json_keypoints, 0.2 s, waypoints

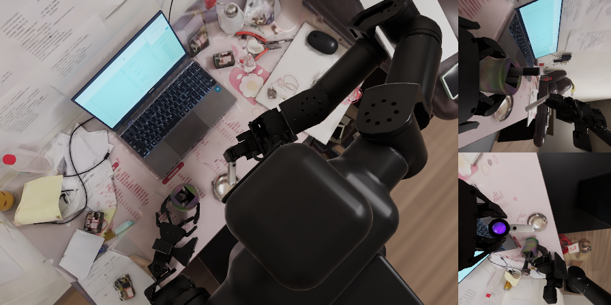R 211 -58 159, 22 48 -85, 27 80 53, 44. L 235 137 54, 42 -90 -14, -91 -42 0, 83. Camera 142 37 1217, 8 -8 -99, -73 -69 0
{"right": {"points": [184.6, -116.0, 260.5, 202.3, -83.8, 141.9, 219.7, -32.6, 175.5]}, "left": {"points": [184.7, 245.0, 70.9, 188.1, 115.6, 53.8, 281.5, 158.9, 53.8]}}

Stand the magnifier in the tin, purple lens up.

{"right": {"points": [181.9, -90.9, 276.2, 210.5, -54.9, 162.5, 215.7, -11.7, 188.8]}, "left": {"points": [184.9, 244.2, 71.3, 193.8, 117.5, 54.0, 276.0, 155.6, 53.9]}}
